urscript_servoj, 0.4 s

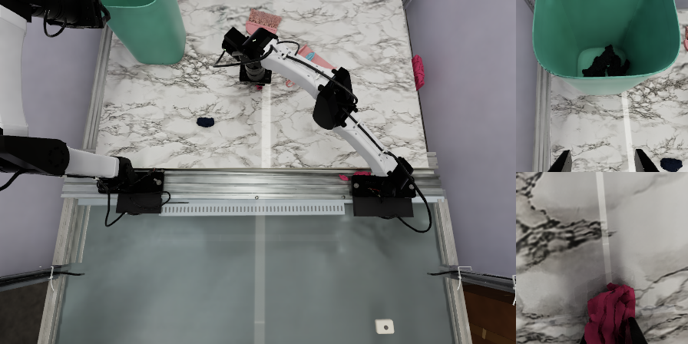R joints 52 159 153 -76 14 55, 374 6 15, 29 -4 -96, -9 -100 2, 19. L joints -2 81 98 -71 1 0, 339 384 321, 60 -4 -80, -5 -100 1, 47. Camera -150 2 812, 23 0 -97, 1 -100 1
servoj([0.9131, 2.7808, 2.6750, -1.3217, 0.2461, 0.9651]) # right
rq_move(203) # right
servoj([-0.0425, 1.4174, 1.7132, -1.2329, 0.0253, -0.0016]) # left
rq_move(129) # left

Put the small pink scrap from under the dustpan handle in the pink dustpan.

servoj([0.9123, 2.7680, 2.6664, -1.3090, 0.2438, 0.9647]) # right
rq_move(217) # right
